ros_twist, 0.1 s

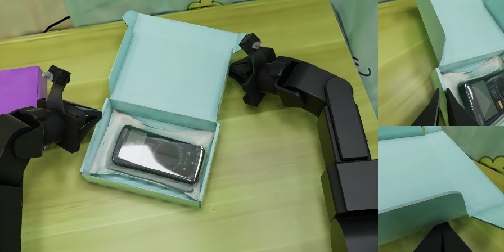R 540 -148 25, 62 63 -47, 71 -70 0, 0. L 479 126 57, 39 -68 -62, -69 -66 30, 9. Camera 106 25 775, 40 -9 -91, -21 -98 0

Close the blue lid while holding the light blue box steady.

right_twist: {linear: {x: -0.002, y: 0.004, z: 0.132}, angular: {x: 0.25, y: -0.20, z: -0.02}}
right_gripper: {position: 0.000}
left_twist: {linear: {x: 0.000, y: -0.003, z: 0.000}, angular: {x: 0.00, y: 0.00, z: 0.00}}
left_gripper: {position: 0.009}
